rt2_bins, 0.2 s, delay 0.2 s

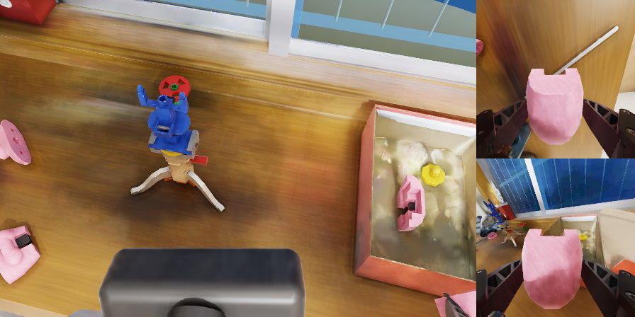R 145 -364 162, 87 33 -37, 26 -94 -23, 72. L 372 641 60, 11 20 -97, -93 36 -3, 72. Camera 0 -25 854, 49 2 -87, 2 -100 -1

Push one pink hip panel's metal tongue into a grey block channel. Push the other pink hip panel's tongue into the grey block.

0 132 134 133 131 126 133 158 130 119 130 122 129 128 160
